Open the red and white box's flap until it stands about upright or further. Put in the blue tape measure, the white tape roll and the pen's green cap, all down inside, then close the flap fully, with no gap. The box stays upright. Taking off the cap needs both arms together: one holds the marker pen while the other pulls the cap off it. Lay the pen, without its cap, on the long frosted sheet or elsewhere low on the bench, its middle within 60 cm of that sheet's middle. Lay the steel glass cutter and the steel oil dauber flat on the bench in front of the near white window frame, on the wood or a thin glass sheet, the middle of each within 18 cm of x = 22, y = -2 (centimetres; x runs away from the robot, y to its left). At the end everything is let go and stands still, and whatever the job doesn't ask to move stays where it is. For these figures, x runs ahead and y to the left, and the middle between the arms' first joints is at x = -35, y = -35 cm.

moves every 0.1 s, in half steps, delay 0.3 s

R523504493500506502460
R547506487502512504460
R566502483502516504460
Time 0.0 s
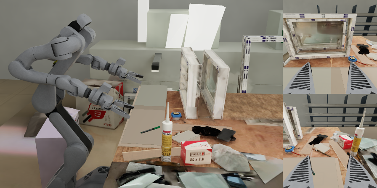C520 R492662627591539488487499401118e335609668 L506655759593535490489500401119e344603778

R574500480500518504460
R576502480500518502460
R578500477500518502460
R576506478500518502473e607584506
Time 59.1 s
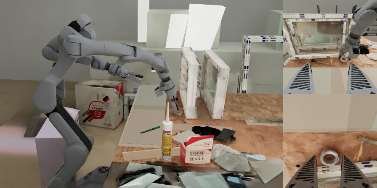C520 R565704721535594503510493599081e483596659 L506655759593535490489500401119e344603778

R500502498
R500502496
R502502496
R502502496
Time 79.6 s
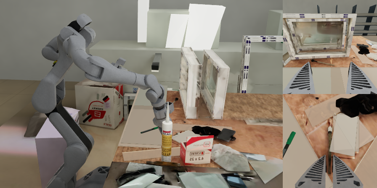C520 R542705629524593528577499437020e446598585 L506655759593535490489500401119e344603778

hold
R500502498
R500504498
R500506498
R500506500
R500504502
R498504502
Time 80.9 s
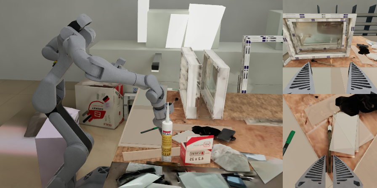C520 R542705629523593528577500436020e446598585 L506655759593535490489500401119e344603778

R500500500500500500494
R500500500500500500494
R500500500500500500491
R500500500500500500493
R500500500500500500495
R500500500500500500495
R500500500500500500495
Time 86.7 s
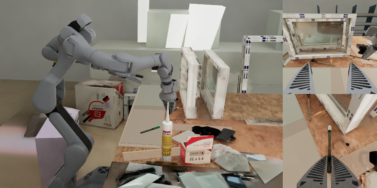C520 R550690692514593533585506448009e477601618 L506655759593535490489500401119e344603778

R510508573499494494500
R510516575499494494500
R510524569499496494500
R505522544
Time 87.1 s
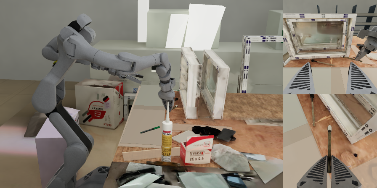C520 R550693704515594532586503449009e479602626 L506655759593535490489500401119e344603778

R507526531
R513532527e504500538
R509532531e504500538
R511514527
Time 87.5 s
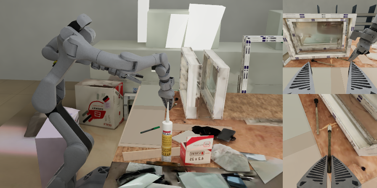C520 R552695717517593533587501451009e481604636 L506655759593535490489500401119e344603778

R508514521
R507518513
R507518511
R505518510
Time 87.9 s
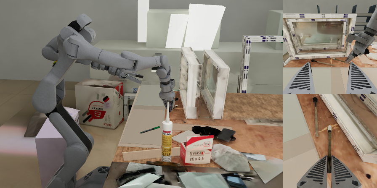C520 R554700722517593533587501451009e481604642 L506655759593535490489500401119e344603778

R505516508
R505516506498498498500
R505514506
R505514506
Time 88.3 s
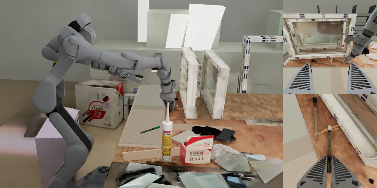C520 R555702724517593533587501451009e481605645 L506655759593535490489500401119e344603778

R504514504
R502510502
R500508500
R500506498
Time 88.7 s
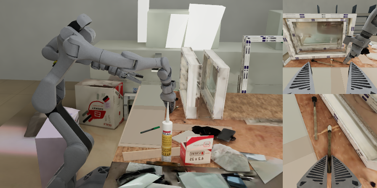C520 R555703725517593532587501451009e481605647 L506655759593535490489500401119e344603778

R502506498
R502506498
R502506498
hold
hold
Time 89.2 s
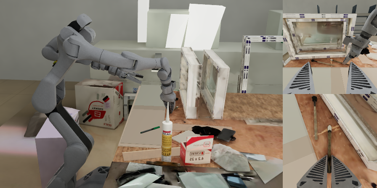C520 R555704725518593532587500451009e481605648 L506655759593535490489500401119e344603778

hold
hold
R500498500500500500520
R500496500500500500520
R497478494500500498514
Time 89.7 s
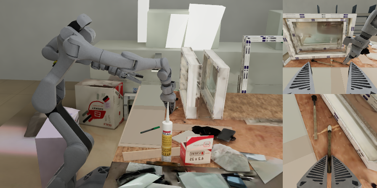C520 R556705725518593532587500451009e481606648 L506655759593535490489500401119e344603778

R495458489
R486458467498508496500
R480470446497514492500
R465488433495514492500
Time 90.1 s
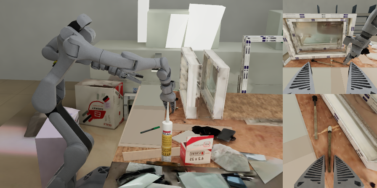C520 R555703725519593532588499452026e481606646 L506655759593535490489500401119e344603778

R462496428495514492500
R460496430495512492500e474518424
R460498430497512494500e474508424
R470492433498514496500
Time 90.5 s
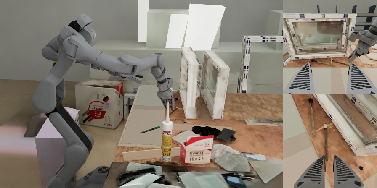C520 R553696717527592528584492446026e479607636 L506655759593535490489500401119e344603778

R473492435500514498500
R467498433498514502500
R464502431499514506500e480482442
R467502433499512508500e484470445
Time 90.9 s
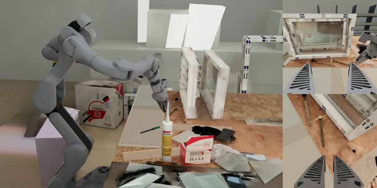C520 R546695703535591523577487438026e473611621 L506655759593535490489500401119e344603778

R480492432499514508500
R477494434499514510500
R471500435499514512500
R470500433499514512500
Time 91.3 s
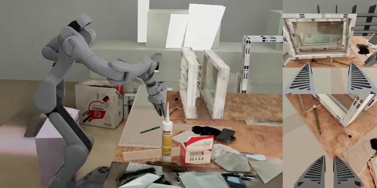C520 R539696690532593519572489431026e469609611 L506655759593535490489500401119e344603778

R473498435499514512500e486468461
R483496460499508508500e495466472
R495490468500508504500
R489492469501508506500
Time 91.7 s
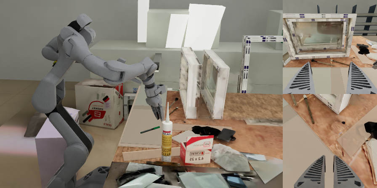C520 R533697677526595516565495424026e465607604 L506655759593535490489500401119e344603778

R484498464499508508500
R487498471499506506500
R487500475498504504500e496478484
R486500479498504504500e496474486
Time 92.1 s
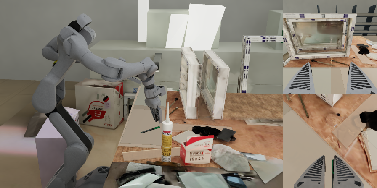C520 R531697670522596514561497421026e464603600 L506655759593535490489500401119e344603778

R499488488
R499492490502504502500
R493498491
R493498491500502504500
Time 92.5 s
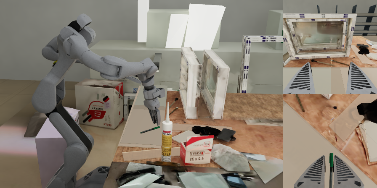C520 R528698665520597512559498419026e463600597 L506655759593535490489500401119e344603778

R493498493e504482496
R491498491500502504500e501480494
R502490496
R500492500
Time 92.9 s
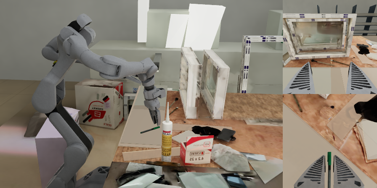C520 R527698663519598512557499418026e462599596 L506655759593535490489500401119e344603778

R496496502
R496496502
R496496502
R496496502
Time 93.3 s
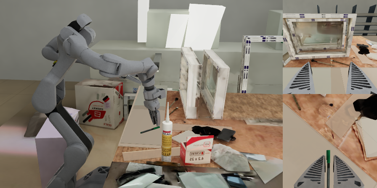C520 R527698662518598512557499418026e462597595 L506655759593535490489500401119e344603778

R496498502
hold
hold
hold
hold
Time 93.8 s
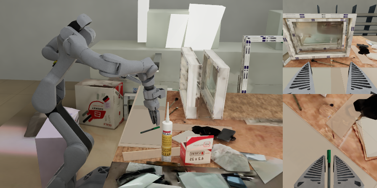C520 R527697662518598512557500418026e462597595 L506655759593535490489500401119e344603778

R502510502
R502520502
R502524502
R502516500
R502514500
R504514500
R502516500e506496503
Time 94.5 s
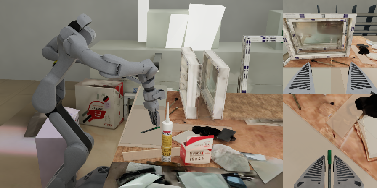C520 R527700663518598513556500417026e462598596 L506655759593535490489500401119e344603778

R502514500e506494503
R512504501
R510506501
R506508499
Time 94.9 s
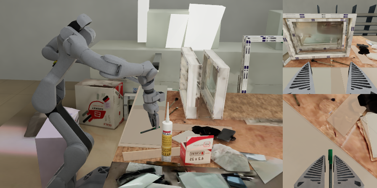C520 R526703663517598512556501417026e462599596 L506655759593535490489500401119e344603778

R504506500
R502504498
R502504498
R502504498
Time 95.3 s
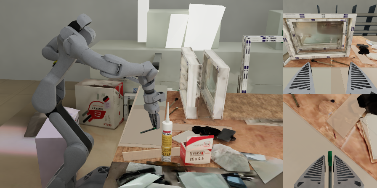C520 R527703663518598513556501417026e463598596 L506655759593535490489500401119e344603778

R502504498
hold
hold
hold
hold
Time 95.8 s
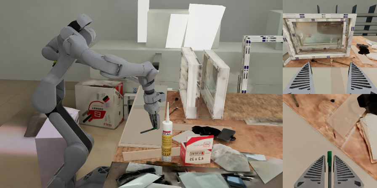C520 R527704663518598512557500417026e463599596 L506655759593535490489500401119e344603778

R500500500500502500494 L500500500500500500494
R500500500500502500494 L500500500500500500494
R498500502500500502488 L500500500500500500488
R496500502500500502489 L500500500500500500488
R496500500500500500491 L500500500500500500488
R498500498498500500494 L500500500500500500488
